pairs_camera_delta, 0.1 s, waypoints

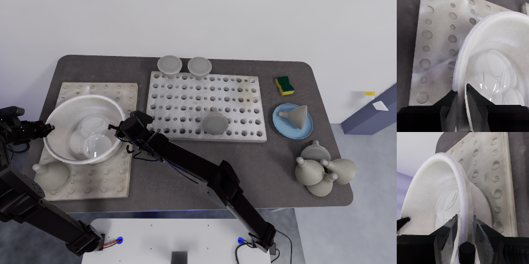R -298 -15 869, -66 -27 70, 64 29 71, 20. L -567 -14 849, 24 -17 96, 95 -16 -27, 10. Camera 925, 7 -44 -90

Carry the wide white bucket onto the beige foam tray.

R: position x=+3 y=-2 z=+3 rotation rx=-0.3 ry=+0.5 rz=+0.0 grip=+35 | L: position x=-1 y=+0 z=+4 rotation rx=+0.2 ry=+1.2 rz=-1.1 grip=+45
